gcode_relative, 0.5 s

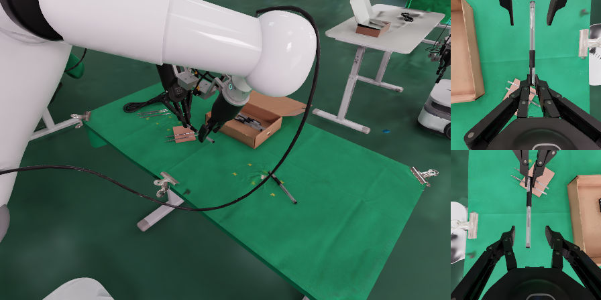R 393 -74 103, 7 53 -84, 100 -2 8, 57. L 395 33 97, -2 -34 -94, -100 5 0, 10. Camera -136 -627 663, 58 52 -63, 67 -74 0

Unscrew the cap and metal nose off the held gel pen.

T1 G91 G1 X-21.7 Y35.9 Z26.1 A27.0 B-0.3 C-9.3 S58.3
T2 G91 G1 X-3.9 Y22.9 Z29.1 A-0.1 B0.0 C-10.2 S0.0
